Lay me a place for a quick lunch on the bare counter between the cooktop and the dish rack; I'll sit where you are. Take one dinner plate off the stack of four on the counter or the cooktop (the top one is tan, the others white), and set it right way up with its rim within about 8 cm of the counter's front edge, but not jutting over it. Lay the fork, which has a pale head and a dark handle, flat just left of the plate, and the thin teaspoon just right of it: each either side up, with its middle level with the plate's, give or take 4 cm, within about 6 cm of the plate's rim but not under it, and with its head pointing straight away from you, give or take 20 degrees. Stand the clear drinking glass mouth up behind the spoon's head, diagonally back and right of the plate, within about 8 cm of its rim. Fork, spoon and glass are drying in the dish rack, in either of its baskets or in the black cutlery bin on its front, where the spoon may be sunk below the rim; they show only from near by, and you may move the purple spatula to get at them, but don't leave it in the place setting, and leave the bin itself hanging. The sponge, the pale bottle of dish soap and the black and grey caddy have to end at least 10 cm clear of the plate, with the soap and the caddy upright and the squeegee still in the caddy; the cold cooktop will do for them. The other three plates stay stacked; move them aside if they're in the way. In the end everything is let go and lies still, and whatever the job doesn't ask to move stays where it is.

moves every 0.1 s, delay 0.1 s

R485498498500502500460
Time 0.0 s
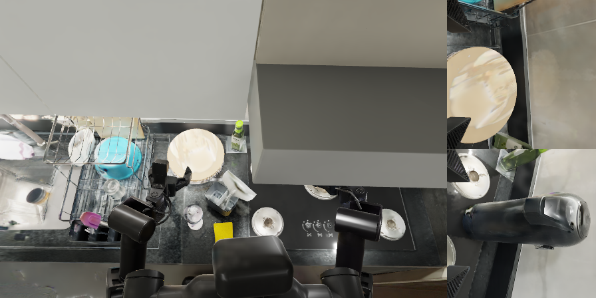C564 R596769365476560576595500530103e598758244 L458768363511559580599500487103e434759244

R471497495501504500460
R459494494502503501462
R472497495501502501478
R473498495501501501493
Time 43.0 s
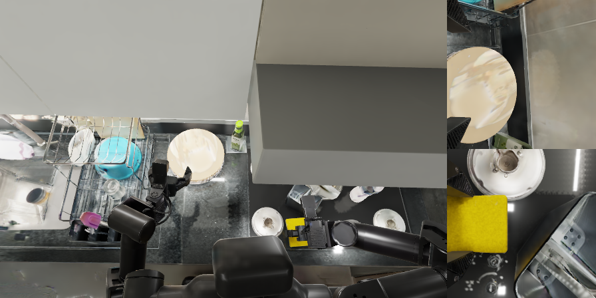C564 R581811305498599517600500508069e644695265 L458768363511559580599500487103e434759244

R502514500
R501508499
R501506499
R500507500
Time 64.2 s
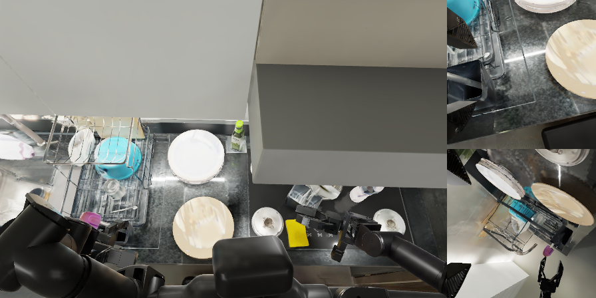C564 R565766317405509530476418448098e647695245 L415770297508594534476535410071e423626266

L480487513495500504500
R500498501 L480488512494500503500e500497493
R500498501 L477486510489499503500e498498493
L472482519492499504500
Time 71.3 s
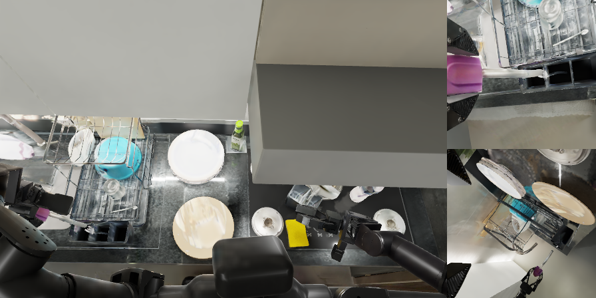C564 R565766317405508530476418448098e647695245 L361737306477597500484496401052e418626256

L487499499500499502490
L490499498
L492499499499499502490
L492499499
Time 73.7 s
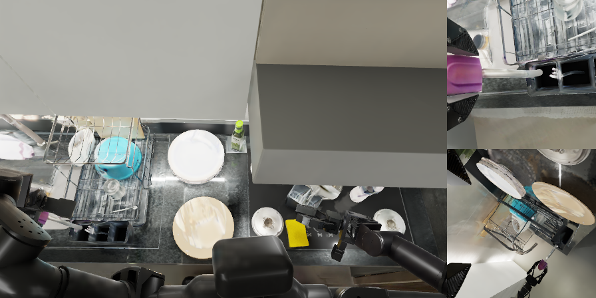C564 R565766317405508530476418448098e647695245 L355751307472596500488496401052e412632260

L507525498e491510503
L508525498
L508525498
L507523498
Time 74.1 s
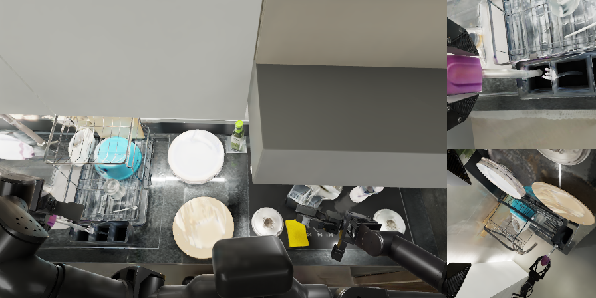C564 R565766317405508530476418448098e647695245 L357761307472596499488496401052e409635262

L506520497
L505516497
L503509498
L503508499
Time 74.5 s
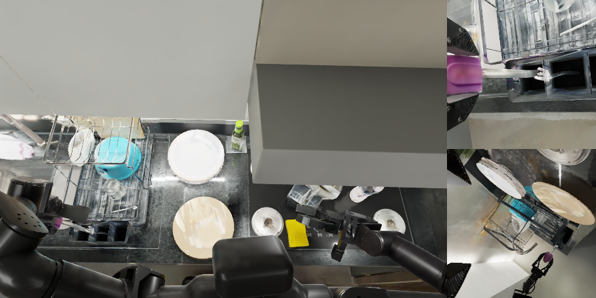C564 R565766317405508530476418448098e647695245 L358767306472596499488495401052e407638265

L502508499
L503509498
L503509498
L503509499
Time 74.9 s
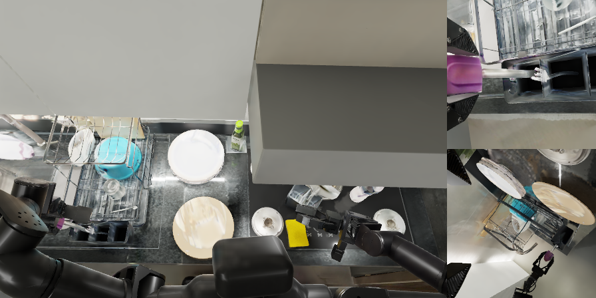C564 R565766317405508530476418448098e647695245 L359770306472596499488495401052e407639265

L503509498
L502506498
L501503498
hold
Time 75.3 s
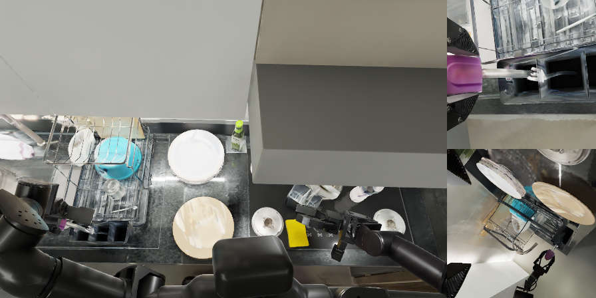C564 R565766317405508530476418448098e647695245 L360772306472596499488495401052e406640266

hold
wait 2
L501501500500500500520
L501501500500500500520
L500501500500500500518
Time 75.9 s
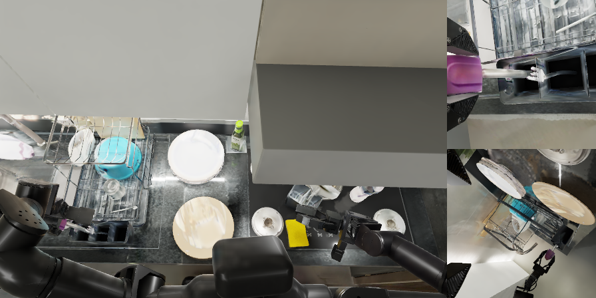C564 R565766317405508530476418448098e647695245 L360773306472596499487495401059e406640266

L500500499500500499508
hold
hold
hold
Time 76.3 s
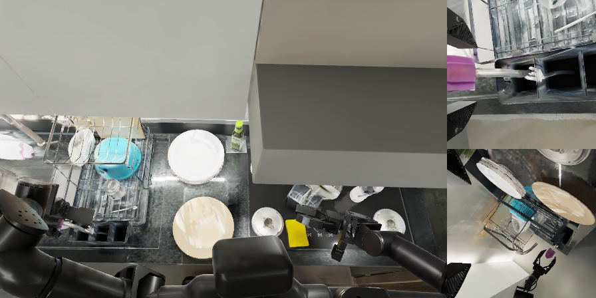C564 R565766317405508530476418448098e647695245 L360773306473596499487495401071e406641266

hold
hold
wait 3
L506481500
L512461500
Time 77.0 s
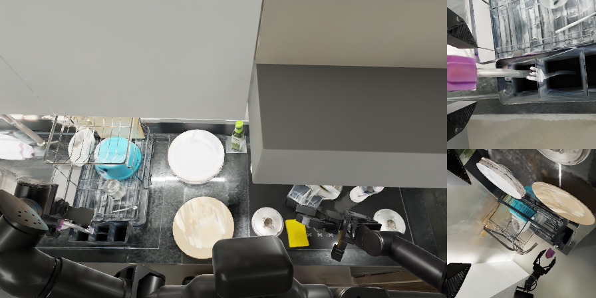C564 R565766317405508530476418448098e647695245 L360772306473596499487495401071e407639265

L518453503501500502460
L522456502501499502460
L528482498501498502460
L531504498502498502470
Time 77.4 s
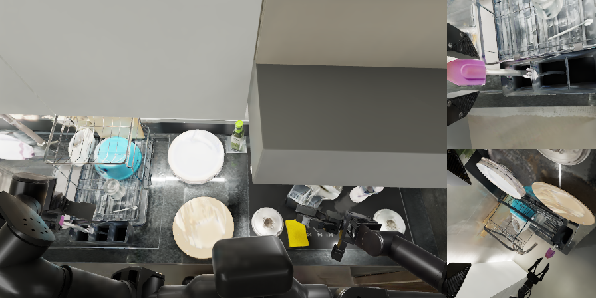C564 R565766317405508530476418448098e647695245 L367757306472596499489495401038e415630261

L532514495501499501481e506496501
L529517495501498502490e502500505
L531521496501497501500
L531522495500499500500
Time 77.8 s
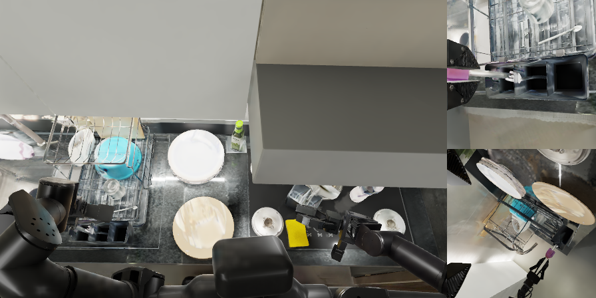C564 R565766317405508530476418448098e647695245 L378761305468595500494498400015e419627262

L530523494500499501500
L529522494500498501500
L528521493499498500500
L519514495
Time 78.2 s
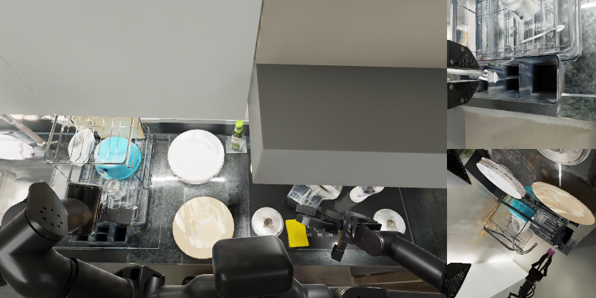C564 R565766317405508530476418448098e647695245 L389769303466594501498500400014e418630268

L510515496
L503516498
L503516497500500500500
L502513499
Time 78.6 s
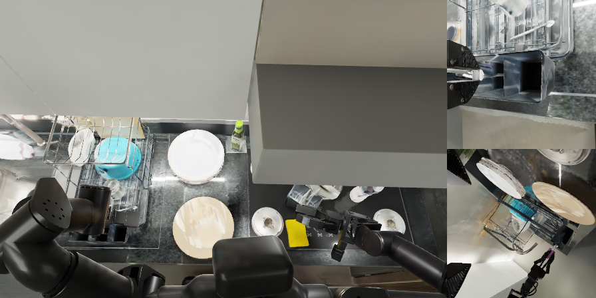C564 R565766317405508530476418448098e647695245 L392775302466594500499500400014e416634272

L503511498
L502509498
L501508499499499500500e492509503
L501508499e492509503
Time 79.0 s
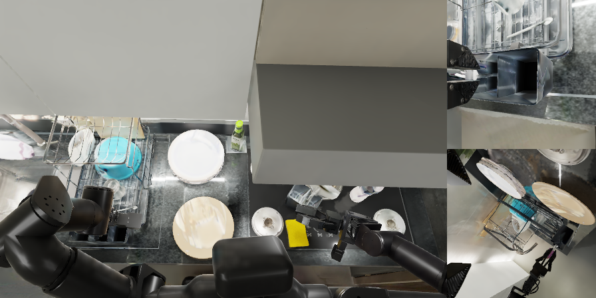C564 R565766317405508530476418448098e647695245 L392779302466594500499500400014e415637275

L502509500
L501506500
L501503500
hold
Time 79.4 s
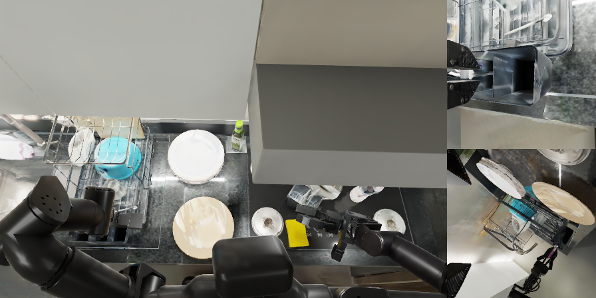C564 R565766317405508530476418448098e647695245 L392781302466594499500499400014e412639275

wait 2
L499503500
L498505499
L499506499
L498506499
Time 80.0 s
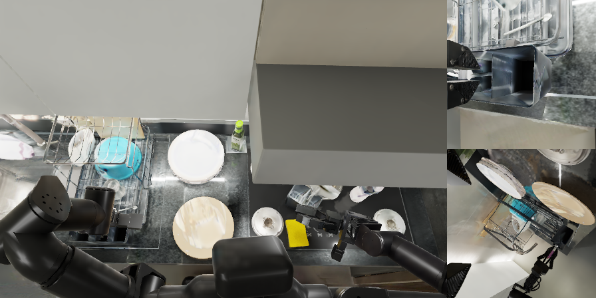C564 R565766317405508530476418448098e647695245 L392783302466594500500499400014e412640276

L498507500
L498506499
L498506499
L498507500
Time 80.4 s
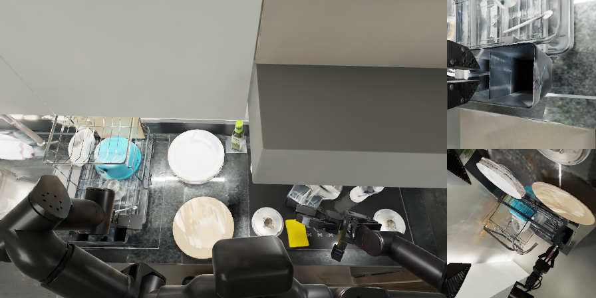C564 R565766317405508530476418448098e647695245 L391785302466594500500499400014e411642277

L498506500
L499506500
L498507500
L498507499
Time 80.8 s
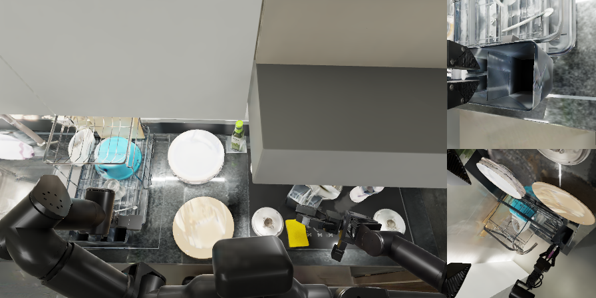C564 R565766317405508530476418448098e647695245 L390787302466594500500499400014e410644278

L498506499
L498507500
L498506500
L498506499
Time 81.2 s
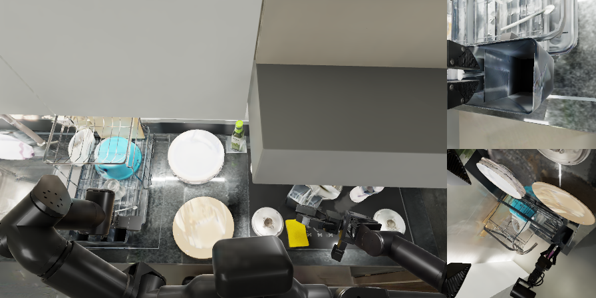C564 R565766317405508530476418448098e647695245 L389790302466594500500499400014e408647279

L498507500
L498506500
L499506500
L498507500
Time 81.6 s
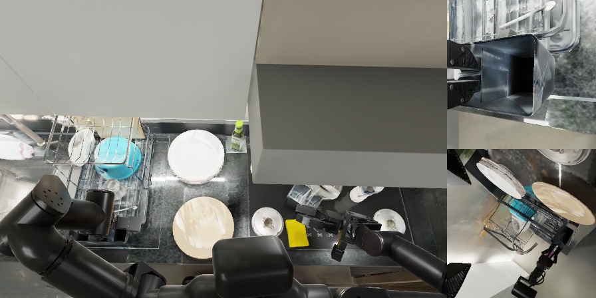C564 R565766317405508530476418448098e647695245 L389792302466594499500499400014e407649280

L498507499
L498506499
L498507500
L498506500
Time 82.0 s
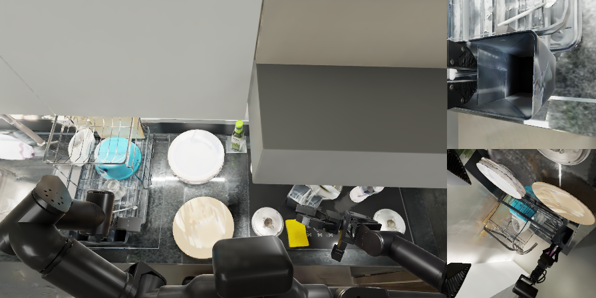C564 R565766317405508530476418448098e647695245 L388795302466594500500499400014e406651281

L499506499
L498507500
L498506500
L498506500
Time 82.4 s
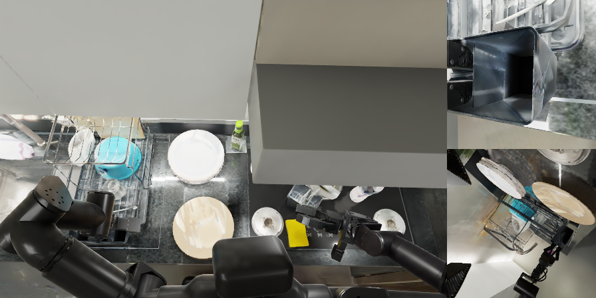C564 R565766317405508530476418448098e647695245 L387797302466594500500499400014e405653282

L499507500
L499506499
L499503499500500500485
L500501500501500501485e496503497
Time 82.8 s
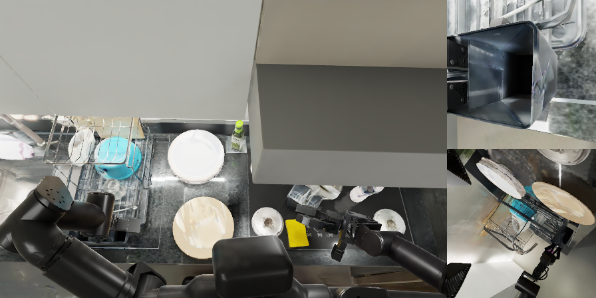C564 R565766317405508530476418448098e647695245 L386799301466594500500499400012e405655283

L500500500500500500492
L503501499500500499493
L500500501500500500493
hold
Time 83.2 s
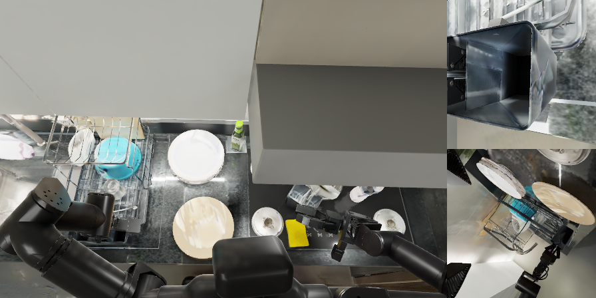C564 R565766317405508530476418448098e647695245 L386800302466594500500500400008e404656282

hold
hold
hold
L499481500
L499463500
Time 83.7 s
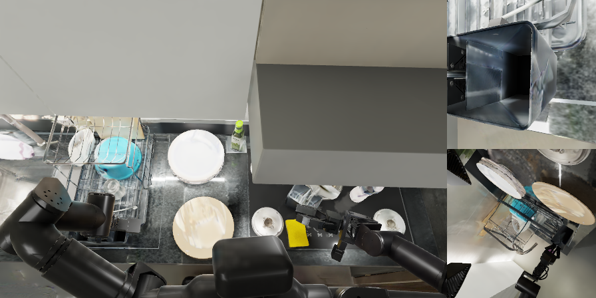C564 R565766317405508530476418448098e647695245 L386799301466594499500499400008e405654281

L498453504
L497452505
L496452504
L496452503
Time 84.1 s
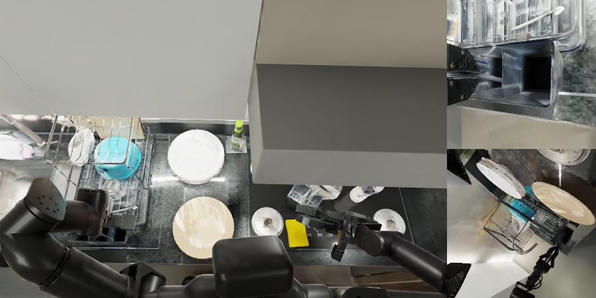C564 R565766317405508530476418448098e647695245 L386782301467594498500498400008e411640274

L496452503e517468464
L497452503e517472462
L508458505501503499493
L518464507499506499493
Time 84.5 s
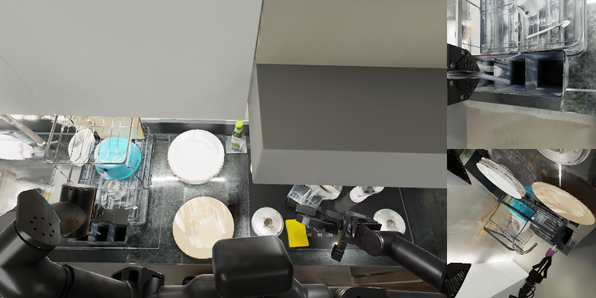C564 R565766317405508530476418448098e647695245 L386764301467594499498498400008e418628262

L526486507496508498493
L531506508495510497493
L534517504494511497493
L524513501496507497493
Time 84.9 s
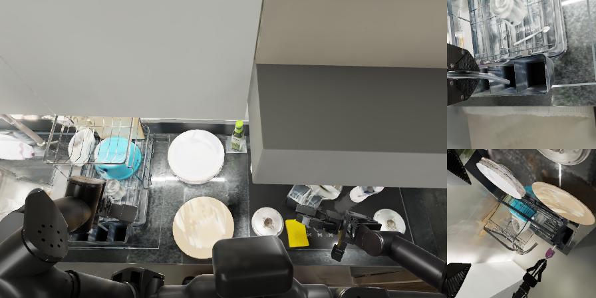C564 R565766317405508530476418448098e647695245 L396759305469595498487493401008e423625261

L523514501495508497493e494508513
L528517503493511497493
L529517504494511496493
L528519504493512496493
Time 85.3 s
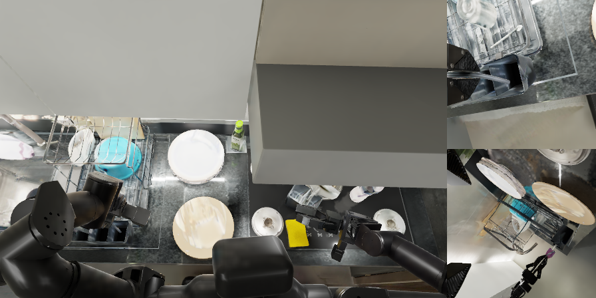C564 R565766317405508530476418448098e647695245 L406765306472596494473487405008e422628268

L528522504491514495493
L519516502494509496493
L516516501494509497493
L521519503492514496493
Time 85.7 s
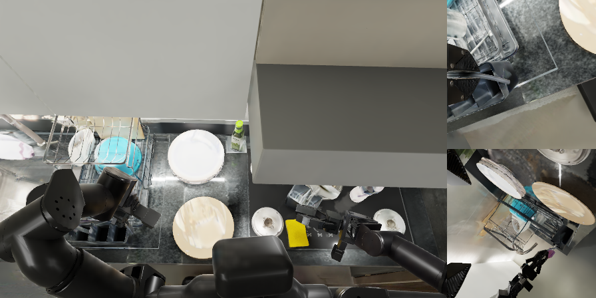C564 R565766317405508530476418448098e647695245 L415772308476596490457480412008e421633276

L524523502490516495493e495523525
L521523501490516495493e495525525
L520523501490516494493
L519523501490516495493
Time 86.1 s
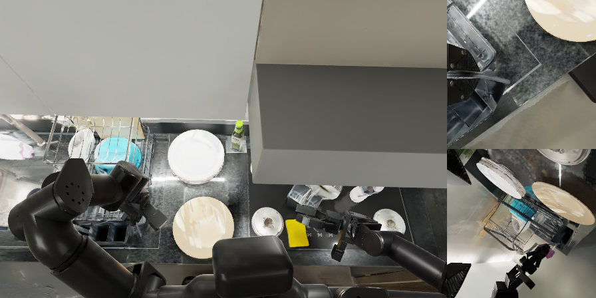C564 R565766317405508530476418448098e647695245 L424780309479596483437473428008e420641286

L518523501490515495493
L518523500490515495493
L517523501491516495493
L517523501490516495493
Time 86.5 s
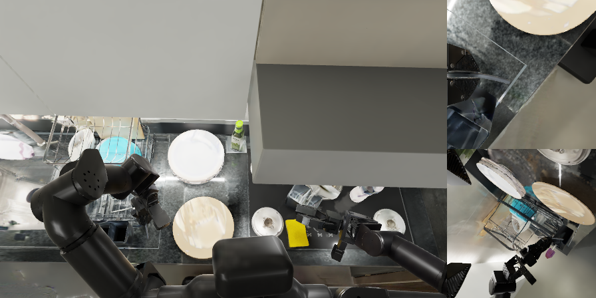C564 R565766317405508530476418448098e647695245 L431788310481595475420470448007e422651296

L517523501490516496493
L517523502490516496493
L518525500490516495493
L517527501491516495493
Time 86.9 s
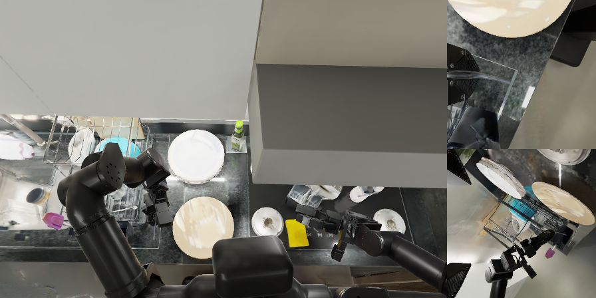C564 R565766317405508530476418448098e647695245 L438796312480592466408471473007e428663305

L514527499493512497493
L510525499495507498493
L505515498497503499493e501520504
L501513499e497516501
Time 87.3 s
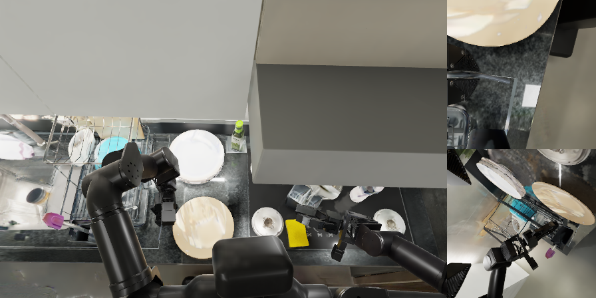C564 R565766317405508530476418448098e647695245 L443806312479590462404473489007e433675311

L501514499
L501514498499500499493
L501508499
L501507499
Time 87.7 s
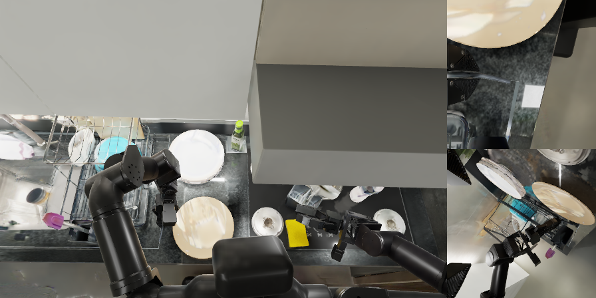C564 R565766317405508530476418448098e647695245 L443810312479590461404473490007e433680312

L501507500
L500508499
L500508499
L501508499
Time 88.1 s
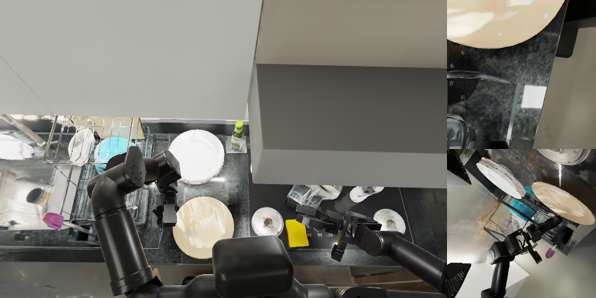C564 R565766317405508530476418448098e647695245 L443813312479590461404474490007e434683312

L501507500
L501504500e495505499
Le495503498
hold
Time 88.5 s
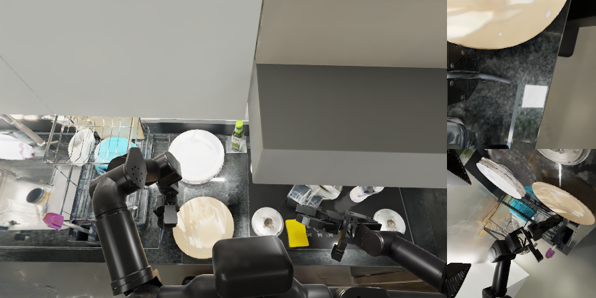C564 R565766317405508530476418448098e647695245 L443815312479590461404473491007e433685313

hold
L499500500500500500514
L499500500500500500508
L500500500500500500506
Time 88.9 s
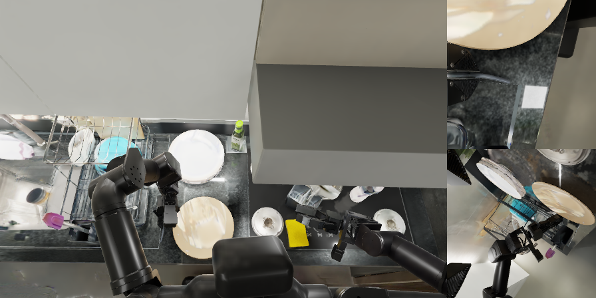C564 R565766317405508530476418448098e647695245 L443815312479590461404474490011e433685312

hold
hold
hold
hold
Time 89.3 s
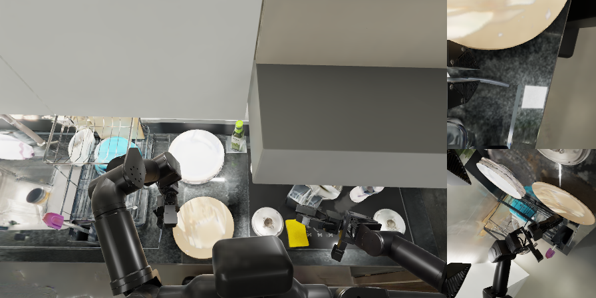C564 R565766317405508530476418448098e647695245 L443815312479590461404474490014e433684312

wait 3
L500477500
L499454500
L493448506503493501510
L487453508505487502510
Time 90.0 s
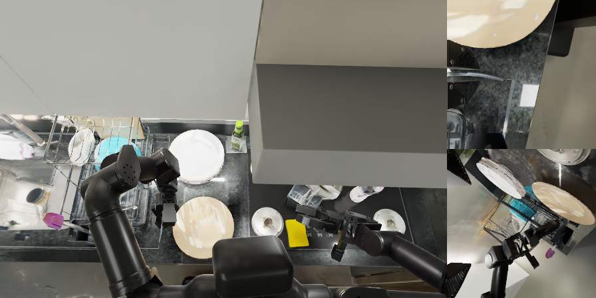C564 R565766317405508530476418448098e647695245 L443805311480589460404473489015e430677310

L481465508506484502508
L481475508507483501500
L480480507506482502500
L481481506506482502500
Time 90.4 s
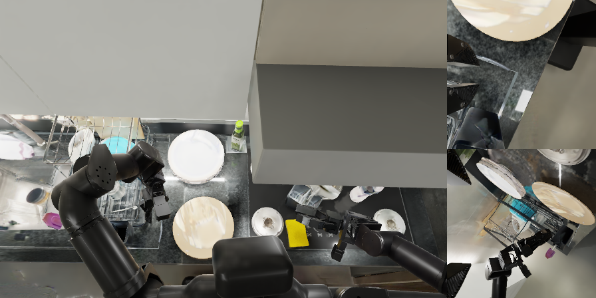C564 R565766317405508530476418448098e647695245 L437792314486592463410473465024e421664302

L482482506506482502500
L482482505506482501500
L481484506506482502500
L481485506506482502500
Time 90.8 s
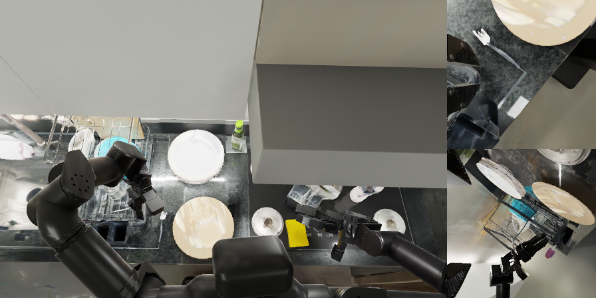C564 R565766317405508530476418448098e647695245 L429786316492594468424474441024e414657293

L482486506506482501500e482490475
L482487506506482501500e483492475
L483489506506482501500
L483490506505482502500
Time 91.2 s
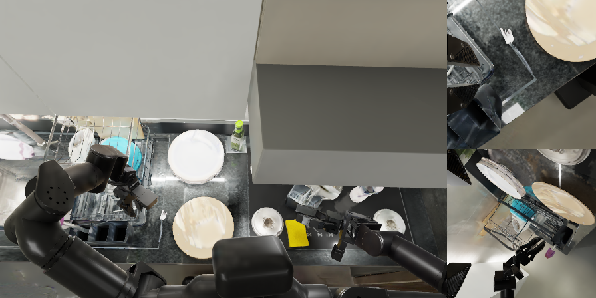C564 R565766317405508530476418448098e647695245 L422781319498597474442478421024e408653284

L483492506505482502500
L483493505506483502500
L483494505506482501500
L483495505506482501500
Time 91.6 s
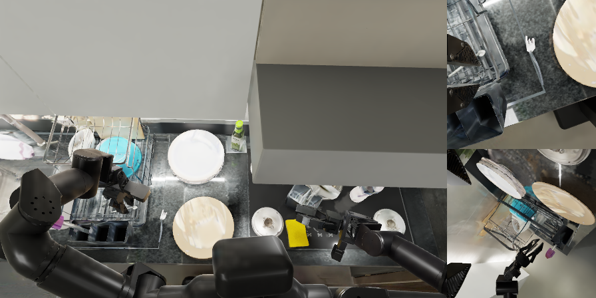C564 R565766317405508530476418448098e647695245 L415778321500598482466483408024e405650278

L482497506506483502500
L483498505505483502500
L483499505505482501500e490502485
L483500504506482501500e489504484
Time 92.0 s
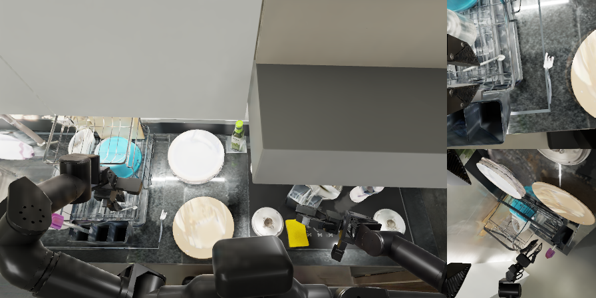C564 R565766317405508530476418448098e647695245 L407777324501599490491490401024e402649273

L484505505506482501500
L484509505505483502500
L488522503504488501500
L493533500502493500500
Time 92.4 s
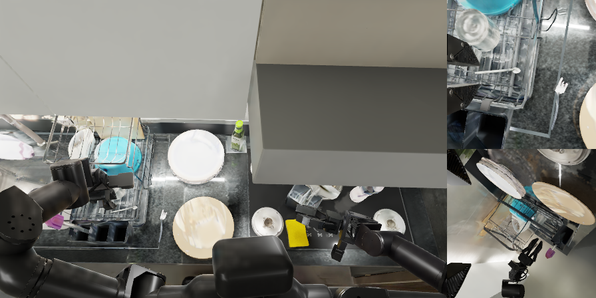C564 R565766317405508530476418448098e647695245 L400780327500600499516499401024e399652269

L497535497500495500500
L498522497
L500518498e494515503
L500518501e494516503
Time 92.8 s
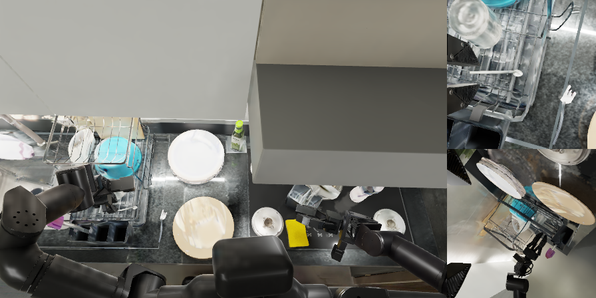C564 R565766317405508530476418448098e647695245 L399791327500600500522500402024e396659272

L501519498
L500516498
L500513499
L500510499
